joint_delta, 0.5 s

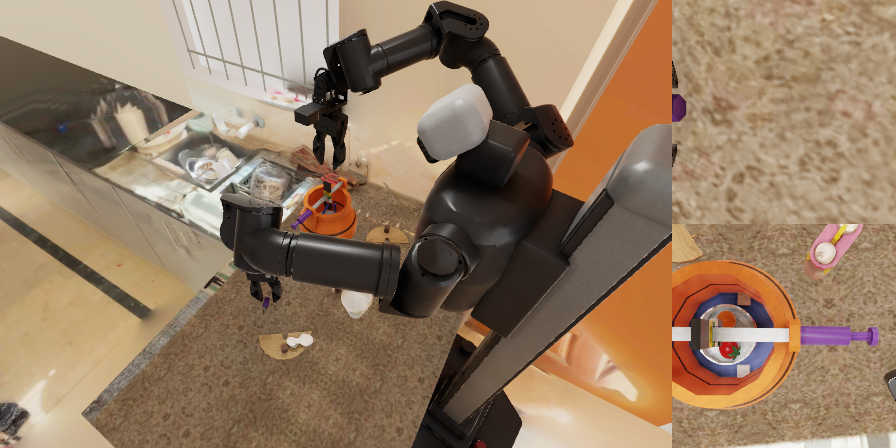R joints -127 -22 110 -96 -58 57 61, 463 -48 323, -1 12 -99, 100 7 0, 43. L joints 79 147 49 -84 86 61 -12, 428 289 15, -8 12 -99, -82 -57 0, 33. Camera -93 565 987, 43 -50 -75, -76 -65 0

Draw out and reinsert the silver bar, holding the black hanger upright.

R500500500500500500500501 L459476504458501513490501
